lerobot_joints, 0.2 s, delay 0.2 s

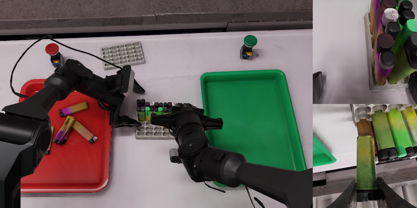R joints 49 97 -48 -78 35 -57, 341 -83 115, 75 2 -66, 9 99 14, 22. L joints -15 135 -92 -58 62 115, 398 27 21, -12 -71 -70, -99 13 4, 100. Camera -2 0 871, 43 -2 -90, -6 -100 0
{"right_j1.pos": 49.5, "right_j2.pos": 97.3, "right_j3.pos": -47.6, "right_j4.pos": -78.1, "right_j5.pos": 34.6, "right_j6.pos": -56.9, "right_grip.pos": 22, "left_j1.pos": -15.4, "left_j2.pos": 135.0, "left_j3.pos": -91.8, "left_j4.pos": -57.5, "left_j5.pos": 62.1, "left_j6.pos": 115.0, "left_grip.pos": 100}

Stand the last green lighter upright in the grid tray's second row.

{"right_j1.pos": 50.1, "right_j2.pos": 101.6, "right_j3.pos": -45.7, "right_j4.pos": -86.0, "right_j5.pos": 35.6, "right_j6.pos": -47.4, "right_grip.pos": 11, "left_j1.pos": -15.6, "left_j2.pos": 135.3, "left_j3.pos": -92.4, "left_j4.pos": -56.2, "left_j5.pos": 62.5, "left_j6.pos": 114.5, "left_grip.pos": 100}
